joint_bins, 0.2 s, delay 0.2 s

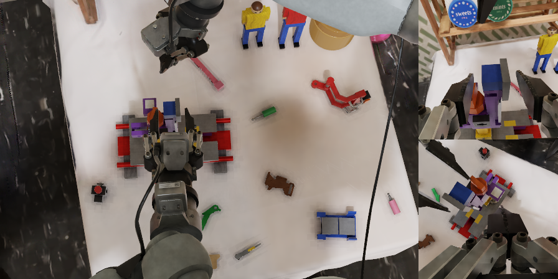R joints 23 62 -64 74 27 -18 -73, 492 9 307, -17 39 -91, 92 40 0, 0. L joints 49 -57 37 -124 -48 19 -66, 427 14 270, 86 -16 -48, -19 -98 -2, 44. Camera 107 33 1359, 23 -6 -97, -25 -97 0

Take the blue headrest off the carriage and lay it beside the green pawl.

128 128 128 128 128 128 128 0 128 128 128 128 128 128 128 0
